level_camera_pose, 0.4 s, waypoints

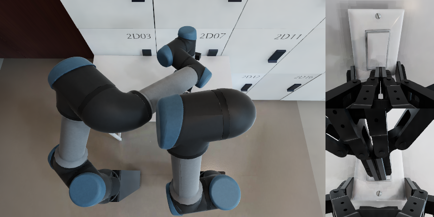R 99 930 410, 28 76 58, 90 0 -43, 68. L 105 894 426, 5 93 -37, 89 -20 -40, 1. Camera 960, -1 95 32, 100 1 0
R525732352528576558590500457068 L526724356505593463589480460001

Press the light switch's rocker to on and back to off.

R525732352528576558590500457028 L527723357505593463589480460000
